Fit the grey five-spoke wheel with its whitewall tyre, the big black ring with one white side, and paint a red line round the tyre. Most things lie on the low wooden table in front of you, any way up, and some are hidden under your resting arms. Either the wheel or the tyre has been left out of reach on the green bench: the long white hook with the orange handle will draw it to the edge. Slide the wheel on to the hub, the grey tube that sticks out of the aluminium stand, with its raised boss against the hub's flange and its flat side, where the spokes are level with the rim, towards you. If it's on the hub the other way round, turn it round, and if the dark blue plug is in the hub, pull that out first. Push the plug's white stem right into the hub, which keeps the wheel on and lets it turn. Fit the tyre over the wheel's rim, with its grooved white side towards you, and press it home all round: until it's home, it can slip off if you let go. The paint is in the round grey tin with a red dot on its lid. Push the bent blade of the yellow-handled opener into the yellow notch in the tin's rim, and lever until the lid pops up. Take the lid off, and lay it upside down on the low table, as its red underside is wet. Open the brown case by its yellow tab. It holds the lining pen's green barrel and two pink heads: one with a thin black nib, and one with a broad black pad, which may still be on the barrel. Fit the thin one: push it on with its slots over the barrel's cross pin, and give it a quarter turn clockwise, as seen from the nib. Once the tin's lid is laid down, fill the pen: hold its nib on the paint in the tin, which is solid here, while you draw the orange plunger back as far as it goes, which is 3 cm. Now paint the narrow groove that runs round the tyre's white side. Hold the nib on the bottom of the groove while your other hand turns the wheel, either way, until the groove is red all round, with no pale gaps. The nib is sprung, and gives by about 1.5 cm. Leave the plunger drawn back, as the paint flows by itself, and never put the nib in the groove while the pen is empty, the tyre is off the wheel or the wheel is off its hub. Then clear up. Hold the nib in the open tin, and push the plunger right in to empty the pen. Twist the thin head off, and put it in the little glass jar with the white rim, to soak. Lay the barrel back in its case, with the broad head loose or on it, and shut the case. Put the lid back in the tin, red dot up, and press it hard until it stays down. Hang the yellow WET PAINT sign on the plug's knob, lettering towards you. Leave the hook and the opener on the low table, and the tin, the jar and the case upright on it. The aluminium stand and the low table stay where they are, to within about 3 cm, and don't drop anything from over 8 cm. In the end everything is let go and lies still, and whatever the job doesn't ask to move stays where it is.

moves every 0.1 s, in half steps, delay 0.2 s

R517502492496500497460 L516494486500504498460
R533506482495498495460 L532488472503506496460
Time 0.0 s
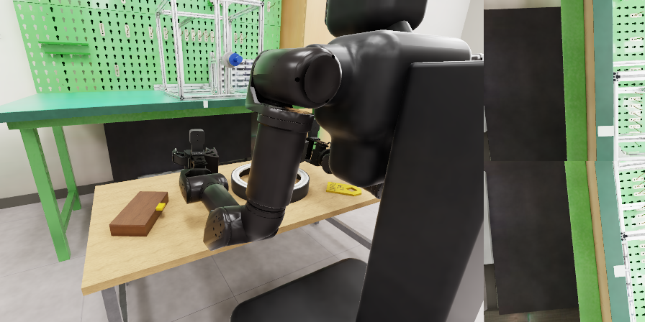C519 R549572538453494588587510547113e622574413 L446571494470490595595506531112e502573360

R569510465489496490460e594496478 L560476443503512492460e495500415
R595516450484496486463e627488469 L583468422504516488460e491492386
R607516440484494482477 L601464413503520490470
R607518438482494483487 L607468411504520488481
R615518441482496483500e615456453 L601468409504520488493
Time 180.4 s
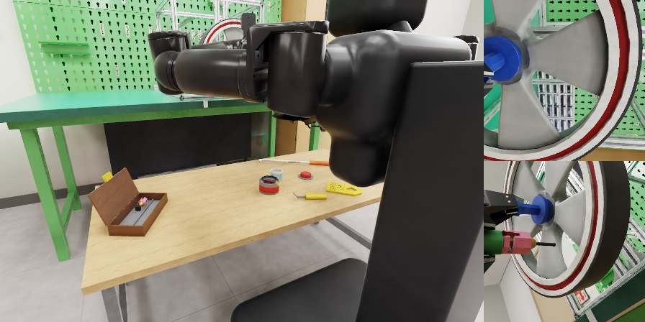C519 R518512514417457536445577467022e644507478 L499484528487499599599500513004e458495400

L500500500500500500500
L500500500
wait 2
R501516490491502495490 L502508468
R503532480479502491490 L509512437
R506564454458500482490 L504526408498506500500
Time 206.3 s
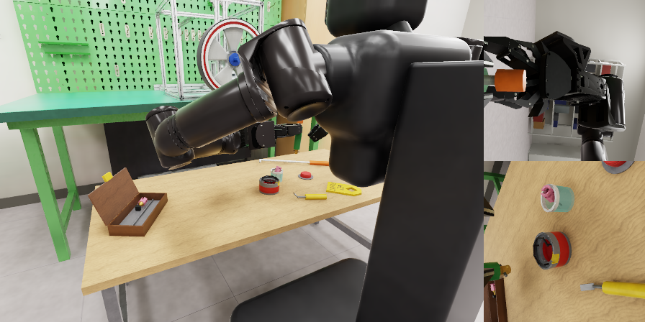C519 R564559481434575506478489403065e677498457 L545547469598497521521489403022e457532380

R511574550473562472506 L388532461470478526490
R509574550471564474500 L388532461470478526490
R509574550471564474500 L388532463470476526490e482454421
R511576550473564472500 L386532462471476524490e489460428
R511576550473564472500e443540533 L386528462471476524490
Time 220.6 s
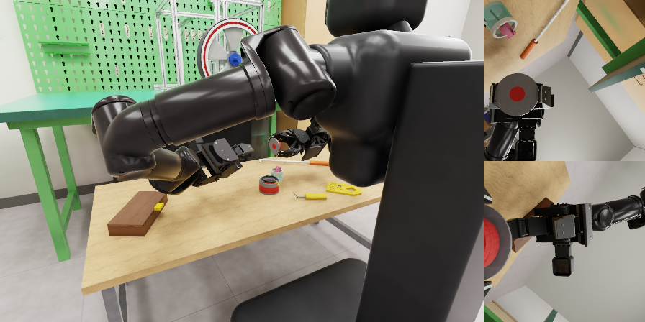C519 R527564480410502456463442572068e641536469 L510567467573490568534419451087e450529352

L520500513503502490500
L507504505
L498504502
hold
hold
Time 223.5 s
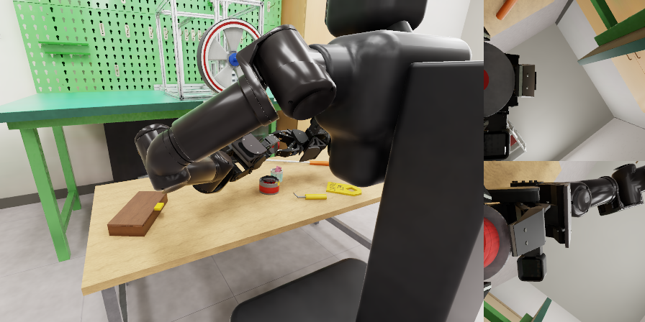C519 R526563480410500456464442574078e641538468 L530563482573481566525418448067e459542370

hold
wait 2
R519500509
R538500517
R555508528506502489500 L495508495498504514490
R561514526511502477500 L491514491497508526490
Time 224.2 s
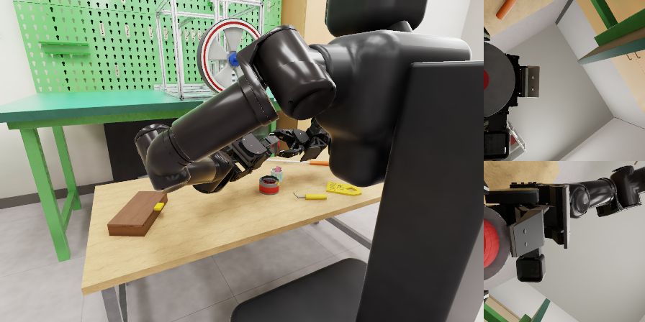C519 R530563481410500456464442573082e644535468 L530563482573481566525418448067e458540370

R551518513524502455520 L482520481495518550490
R536524499533502438520 L479528473495524568490
R529512492535500436515 L471524474496526574490
R528514490535498436505 L473524472494526574490
R528516490535498434500 L473524472494526574490
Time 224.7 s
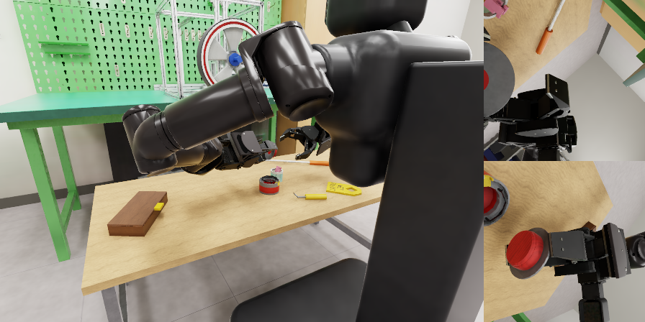C519 R542571485420548464441450564102e656522469 L526571476582521553552433446067e452530371

R528514490535500434500 L473522472494528574490
R526514489535500436500e467482524 L473522474494528574490
R524516489535498438500e443492531 L477522475494528574490e508462558
R524516487532492446500 L477524473494528574490e518468565
R528518488531488450500 L479522473494528572490
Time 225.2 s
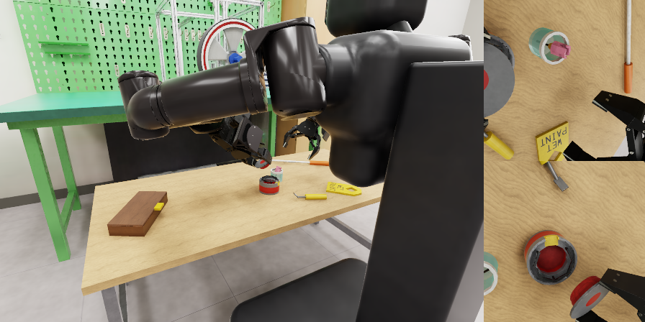C519 R552578484465593487418477553103e654511473 L518580468558575532571472435067e450516381

R535522493528480455500 L484514482497522554490
R538522491525472461500 L492512485497516538490
R543522494521466466500 L493508493497506520490
R544520490514460472500 L501502496497502506490
R549520493509454479500
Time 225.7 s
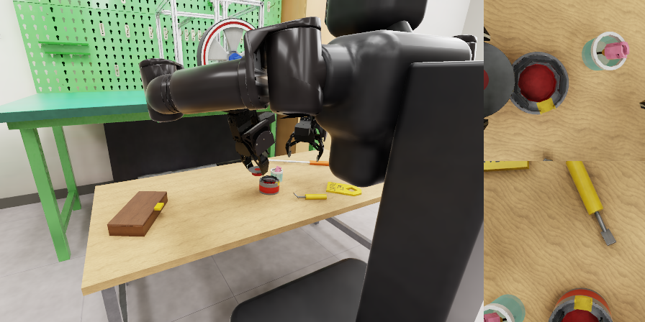C519 R561583482503600509405500532103e643508478 L514584463526594522566499425067e455510393

R551520493504448482500 Le500484502
R557518496498440488500 Le498482502
R557516496493434493500 L496502503
R561514500490432499500 L496502501
R561514496488428500500
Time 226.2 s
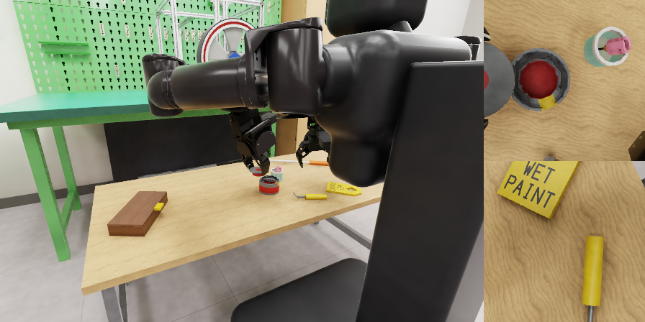C519 R573588480510598514403512481103e648504476 L514584463526594522566499425067e455508394

R563512498488428500500
R561512498488428500500e526500485
R561512500488428500500e519504491
R559514498486430500500
R545510498490448501500 Le498486500
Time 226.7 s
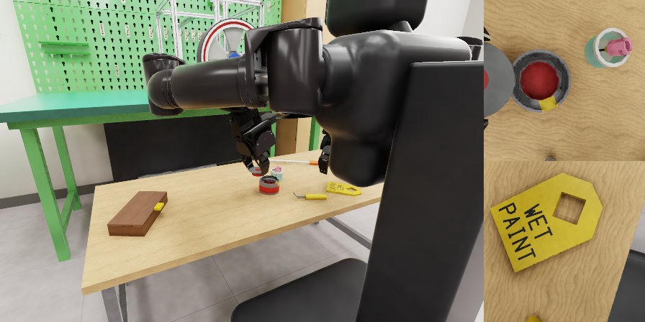C519 R588591478501600506437505422103e657501473 L514585463526594522566499425067e455507394

R530504500494464499500 Le498486500
R514502498498482500500
hold
hold
hold
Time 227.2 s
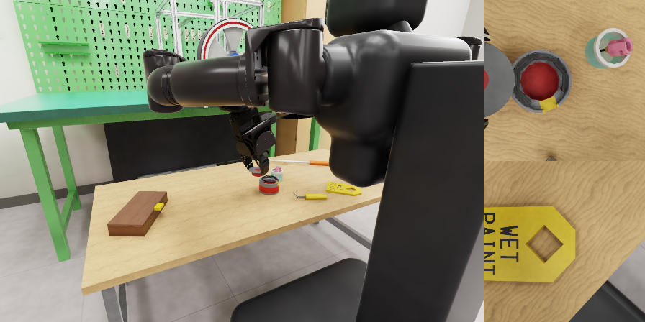C519 R595593478500600501462501407103e659501472 L514585463525594522566499425067e455506395

hold
L515506512
L529514524
L547522539
L556526546
L548530537
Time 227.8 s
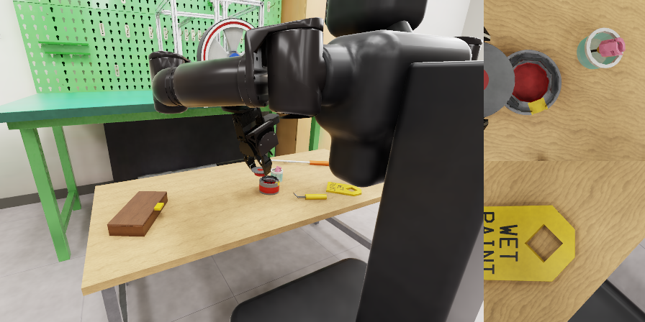C519 R595593478500600501462501407103e659501472 L518587468525594522566500425067e459507400

L533534525
L513534510
L504532501
L498526498
L501522496
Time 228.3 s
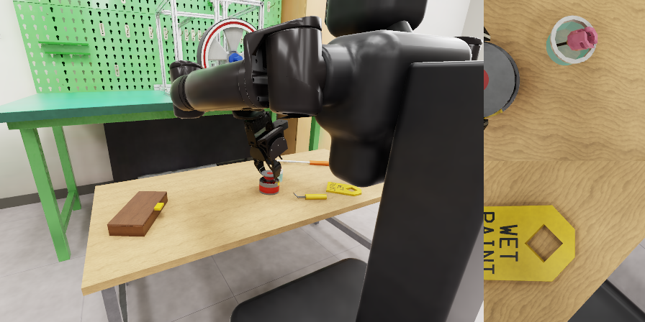C519 R595593478500600501462501407103e659501472 L526594474525594522566500425067e465511407

L502512498
L500506498
hold
hold
hold
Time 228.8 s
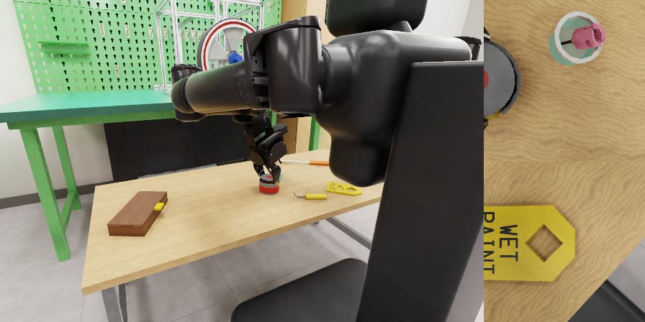C519 R595593478500600501462501407103e659501472 L526596474525594522566500425067e466513407

L500502498500502500514
L500502498500502500514
L500500498500500500511
hold
hold
hold
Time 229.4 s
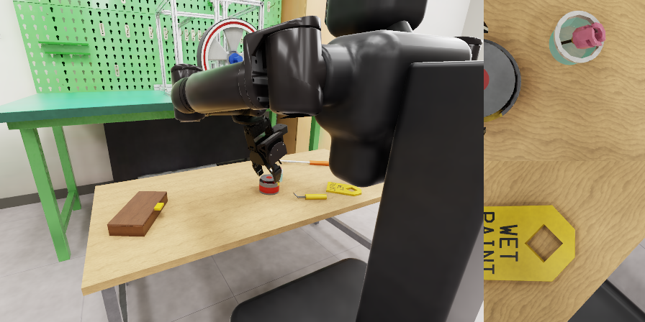C519 R595593478500600501462501407103e659501472 L526597474525594522566500425079e466513407

hold
L502484498
L502468500
L509464511502500500460
L516468518502500500460
L513482512500502500460
L503492508502500500464
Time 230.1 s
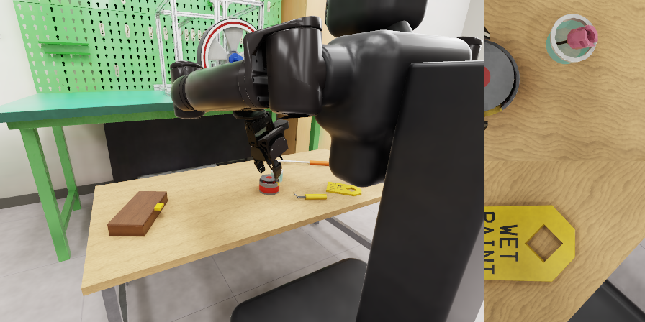C519 R595593478500600501462501407103e659501472 L528591474526594521566499425051e466511408

L497498504500500500476
L500500502500500500487
hold
hold
hold
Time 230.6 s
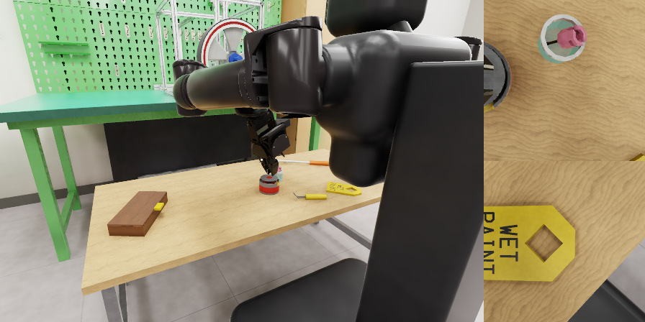C519 R595593478500600501462501407103e659501472 L528590475526594522565499424015e467510409

hold
L500506502
L500514500
L500518498
L500518498
L500514500
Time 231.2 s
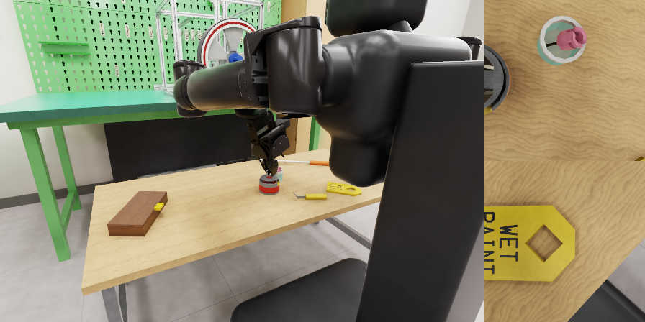C519 R595593478500600501462501407103e659501472 L528592475526594522565500424015e467511409

L500512498
L500510498
L500510498
L500510498
L500510498
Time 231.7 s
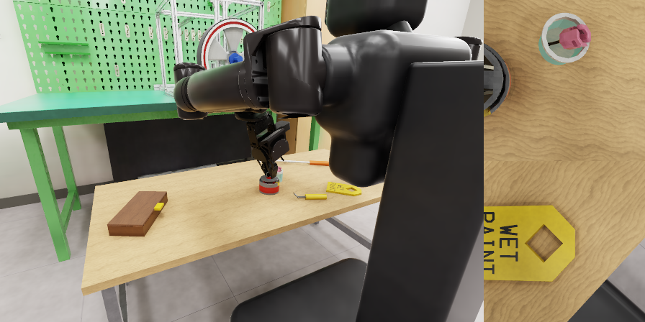C519 R595593478500600501462501407103e659501472 L528594476526594522566500424015e467512409

L500510498
L500510498
L500512498
L501514496
L501516494
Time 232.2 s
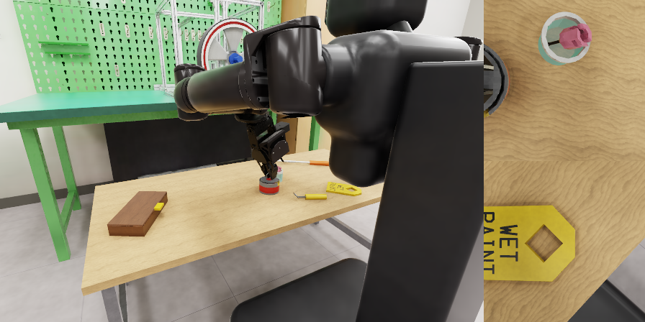C519 R595593478500600501462501407103e659501472 L528595476526594523565500424015e467513409

L499516494
L499516494
L499518494
L499516494
L500500500500500500500
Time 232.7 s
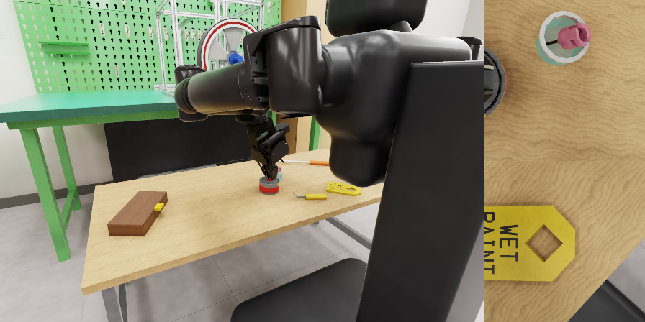C519 R595593478500600501462501407103e659502472 L528596476526594523565500424015e467513408

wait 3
R498514500 L499482496
R498530500 L499464494
R498550498 L478440483504500497500
R499564496 L457430472509498493500
R501560494 L426438452512494487500
R503548492 L411450440516494484500
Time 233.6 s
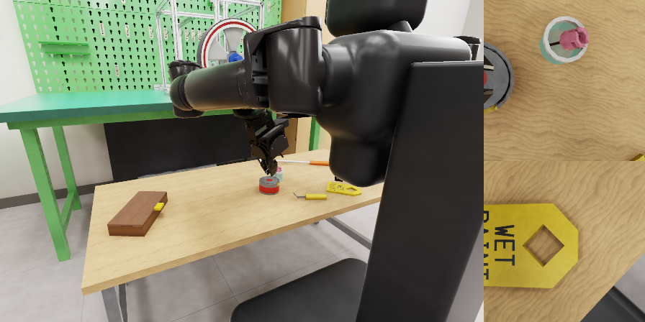C519 R594601478499600502462501407103e658504472 L524587473528593525566500425015e461510400

R503538496 L398458432517494482500
R503532496 L403460428515494482500
R502518498498500500473 L403462428515494482500
R502508498498500500473 L405464429514494484500e484494332
R500502500500500500479 L427476444512494487500e498498377
